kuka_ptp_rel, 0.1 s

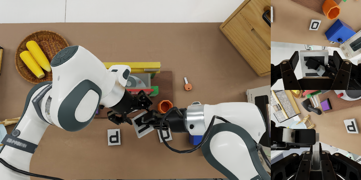R joints 22 -7 0 -127 70 121 7, 452 1 257, -5 87 -50, -40 -47 -79, 11. L joints -21 13 -7 -92 -36 94 -46, 470 1 251, -40 -47 -79, 49 -83 25, 77. Camera 484 11 870, 13 1 -99, -1 -100 -1

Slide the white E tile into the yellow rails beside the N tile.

R: PTP_REL {A1 -0.53, A2 0.91, A3 -0.37, A4 0.84, A5 -0.58, A6 -0.83, A7 1.35}
R: GRIP(0.3)
L: PTP_REL {A1 0.43, A2 0.17, A3 0.52, A4 1.86, A5 0.64, A6 -1.89, A7 0.10}
L: GRIP(76.8)
